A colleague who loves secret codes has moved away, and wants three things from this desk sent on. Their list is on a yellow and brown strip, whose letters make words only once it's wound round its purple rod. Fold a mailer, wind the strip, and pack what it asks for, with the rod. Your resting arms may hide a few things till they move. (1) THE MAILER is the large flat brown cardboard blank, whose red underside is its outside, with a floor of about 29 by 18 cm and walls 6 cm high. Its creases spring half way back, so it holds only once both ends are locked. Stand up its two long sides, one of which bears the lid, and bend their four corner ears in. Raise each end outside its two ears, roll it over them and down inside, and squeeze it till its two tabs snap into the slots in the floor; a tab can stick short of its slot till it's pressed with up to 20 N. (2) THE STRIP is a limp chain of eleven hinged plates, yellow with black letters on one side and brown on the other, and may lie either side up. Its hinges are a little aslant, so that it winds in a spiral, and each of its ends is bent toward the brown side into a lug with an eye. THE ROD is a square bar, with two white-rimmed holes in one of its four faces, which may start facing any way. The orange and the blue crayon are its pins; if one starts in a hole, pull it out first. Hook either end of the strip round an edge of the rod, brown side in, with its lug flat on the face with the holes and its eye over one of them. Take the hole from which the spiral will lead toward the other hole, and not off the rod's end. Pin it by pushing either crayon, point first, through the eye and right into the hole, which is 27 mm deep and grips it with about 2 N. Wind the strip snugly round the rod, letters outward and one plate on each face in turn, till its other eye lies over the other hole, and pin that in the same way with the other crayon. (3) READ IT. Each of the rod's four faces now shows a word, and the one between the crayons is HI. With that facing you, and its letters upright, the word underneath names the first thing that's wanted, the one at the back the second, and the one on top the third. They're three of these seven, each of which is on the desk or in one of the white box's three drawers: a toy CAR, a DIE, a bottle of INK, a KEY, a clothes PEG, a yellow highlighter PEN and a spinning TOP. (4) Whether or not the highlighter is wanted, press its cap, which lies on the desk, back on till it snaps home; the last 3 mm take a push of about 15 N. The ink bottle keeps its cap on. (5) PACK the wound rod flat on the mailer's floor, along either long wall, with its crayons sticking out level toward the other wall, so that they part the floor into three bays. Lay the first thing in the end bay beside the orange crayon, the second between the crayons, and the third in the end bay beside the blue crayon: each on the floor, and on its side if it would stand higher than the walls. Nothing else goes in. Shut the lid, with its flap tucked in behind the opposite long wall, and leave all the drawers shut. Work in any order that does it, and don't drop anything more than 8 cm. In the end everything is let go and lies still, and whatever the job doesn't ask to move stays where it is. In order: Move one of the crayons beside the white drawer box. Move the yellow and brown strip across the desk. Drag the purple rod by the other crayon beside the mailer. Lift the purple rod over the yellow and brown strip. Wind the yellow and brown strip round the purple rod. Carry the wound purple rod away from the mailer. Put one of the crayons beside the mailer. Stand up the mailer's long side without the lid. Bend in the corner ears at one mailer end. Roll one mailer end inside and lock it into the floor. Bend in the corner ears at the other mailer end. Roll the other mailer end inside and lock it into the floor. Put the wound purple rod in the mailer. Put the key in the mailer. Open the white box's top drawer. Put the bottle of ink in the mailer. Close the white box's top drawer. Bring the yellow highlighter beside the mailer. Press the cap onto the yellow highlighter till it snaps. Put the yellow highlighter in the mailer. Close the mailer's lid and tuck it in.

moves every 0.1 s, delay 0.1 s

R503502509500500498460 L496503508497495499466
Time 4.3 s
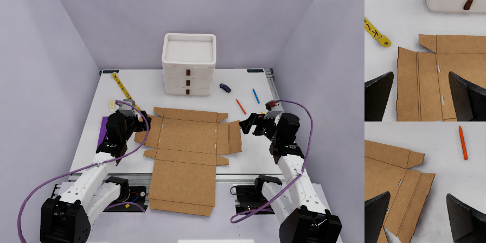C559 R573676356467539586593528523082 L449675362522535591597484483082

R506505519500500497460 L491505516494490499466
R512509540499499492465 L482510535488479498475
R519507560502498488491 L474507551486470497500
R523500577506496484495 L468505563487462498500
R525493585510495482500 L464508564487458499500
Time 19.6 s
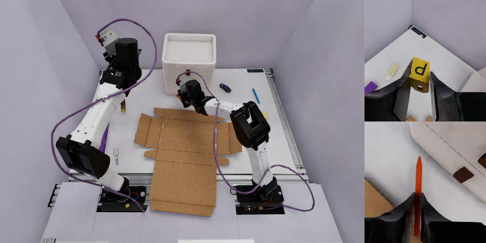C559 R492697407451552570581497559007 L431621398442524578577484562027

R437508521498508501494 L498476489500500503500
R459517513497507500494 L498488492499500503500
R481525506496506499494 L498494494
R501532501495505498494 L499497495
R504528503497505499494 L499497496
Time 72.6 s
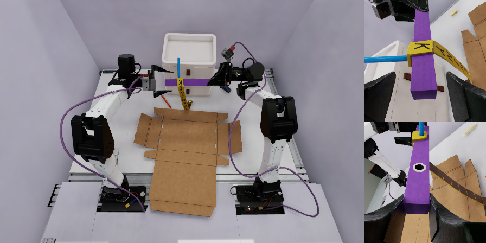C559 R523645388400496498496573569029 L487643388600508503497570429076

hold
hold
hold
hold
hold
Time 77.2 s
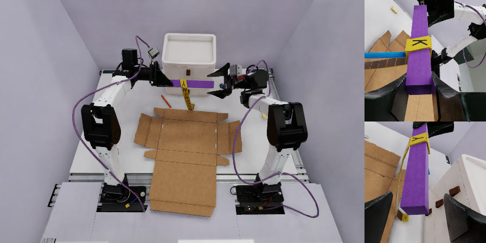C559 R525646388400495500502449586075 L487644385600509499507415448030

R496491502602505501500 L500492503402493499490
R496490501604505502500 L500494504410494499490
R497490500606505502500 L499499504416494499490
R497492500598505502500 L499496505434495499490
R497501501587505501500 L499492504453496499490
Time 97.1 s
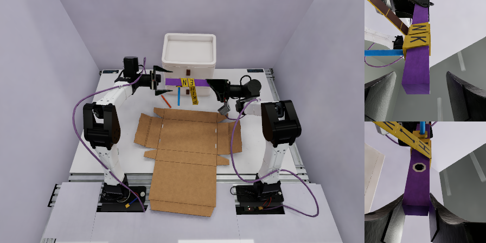C559 R523645388400494498506428431029 L487641387600506499505431572075

R500498499490500500490
R500498498480499500490
R501498497457498500490 L500500500510500500500
R501496495438496500490 L500500500520501500500
R502494493423495500490 L500500500544502500500
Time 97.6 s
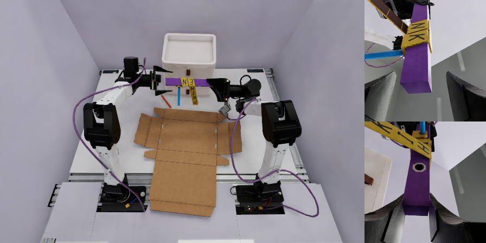C559 R523646389400494498506412454029 L487641387600506499505429570075

R502494493414495499490 L500500500564504501500
R502498494409495499490 L500500499579505501500
R503499495406495499490 L500502498587505501500
R503497496406494499490 L500506496589505501500
R503496497405494499490 L499508497590505501500
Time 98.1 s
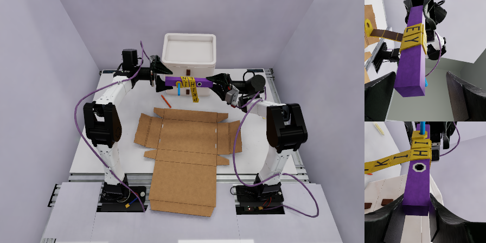C559 R522645388400494499505408538029 L487640387600507499507400504075

R503497496402494499490 L499503498593505501500
R504501497397493499490 L499496497595505501500
R505507499393493498490 L499490495599505501500
R506509500390494498490 L499488494600506501500
R507507500394494498490 L499491494601506501500
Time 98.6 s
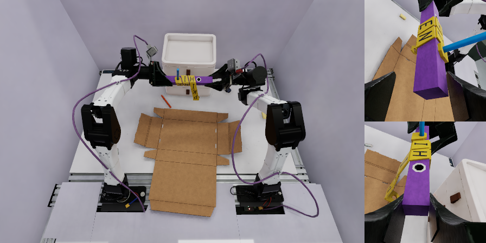C559 R521643388400493498500473596029 L486645388600508500505442419076

R507505499400494498490 L499494496601505501500
R507503499417495498490 L499497496595505501500
R507503499433496498490 L499495497590504501500
R507502499456498498490 L500489499574504500500
R507501499475499499490 L499488499557503500500
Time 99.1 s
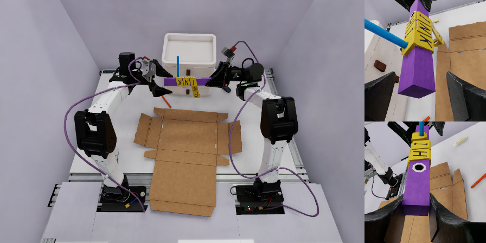C559 R521645388400494499495564576029 L486646388600508502499542409076

R507501501488500499490 L499488499537501500500
R506501501494500499490 L499491496522500500500
R506502502 L499493494513500500500
R506502502 L499491493509500500500
R506502502 L499491493506500500500
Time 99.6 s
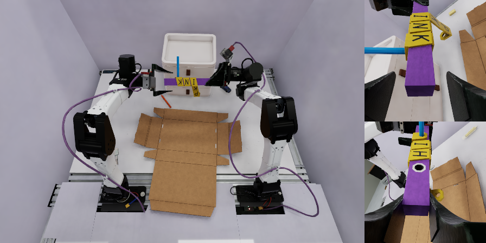C559 R522645388400494499495572569029 L486646390600507503497566425076

R504502501 L499492492505500500500
R502502500 L499493493503500500500
R500502499 L499496495
R499502500
R499502500 L500505500
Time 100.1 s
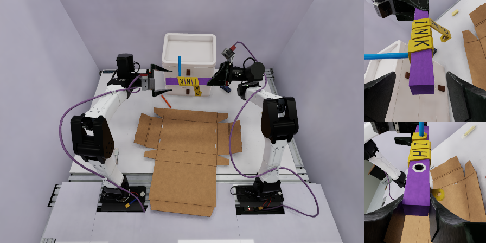C559 R523645388400495499496572569029 L486642388600507503497570429076

L500505500
L500505500
L500504501
L500504501
L500503501
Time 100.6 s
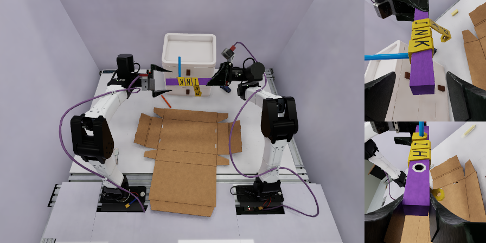C559 R523645388400495499496573569029 L486643388600507503497570429076

L500503501
L500503501
L500502501
L500502501
L500502501
L501502501
L500502501
hold
L500502501
hold
L502504503
L502506505
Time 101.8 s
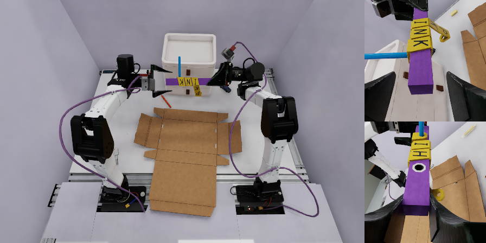C559 R523645388400495499496572569029 L486643388600507503497569428076

L502505505500499500460
L501502504501499500460
L501499502501500500460
L501497501501500500462
L501497500501500500467
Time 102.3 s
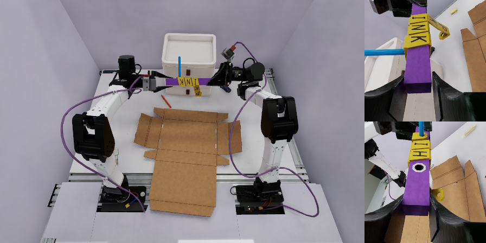C559 R523645388400495499496572569029 L487645389600508503497569427030

L501497500501500500471
L501497500501500500471
L500497500501500500471
L500497500
L500497500
L500497500
L500497500
L500497500
L500497500
R500500500500500500540 L500498500
R500500500500500500540 L500498500
R500500500500500500540 L500498500
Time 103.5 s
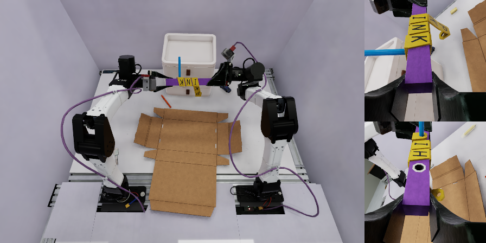C559 R523645388400495499496572569064 L487645389600508504497568427030

R500500500500500500512 L500497500
R500500500500500500507 L499497500
hold
hold
hold
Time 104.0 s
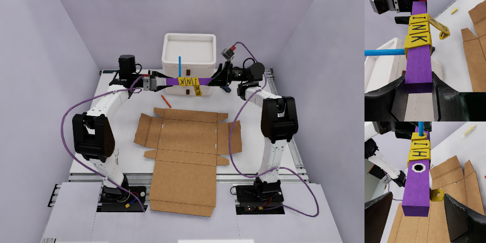C559 R523645388400495499496572569075 L487645389600508504497569427030

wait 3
L501499498490500499490
L501499498480499499490
R500500500510501500500 L500499497457498499490
R500500500521501500500 L500499497438497499490
R500500500540502500500 L499500496422496499490
R500498498555502499500 L500505492410496499490
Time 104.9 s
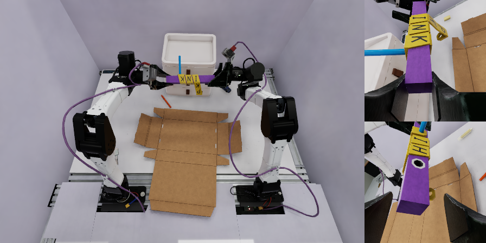C559 R523646389400495499496561579075 L487642389600508503500535406030

R501496497553502497500 L499506490404495499490
R501491495547501495500 L498505490402495499490
R501489494537500493500 L497502491402495499490
R501496494529499491500 L496499493402495498490
R500503494525499489500 L495498495402494498490
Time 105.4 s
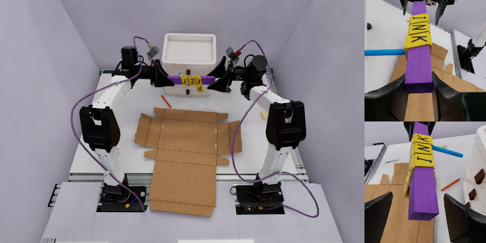C559 R524644390400499501501514599075 L488644387600510501506444417030

R500504493526500486500 L494497497402494498490
R500502488538504477500 L494496499402494498490
R499499483552507468500 L494497501401494498490
R500496478558512462500 L494500501408495498490
R501493476562515457500 L495503501415495498490
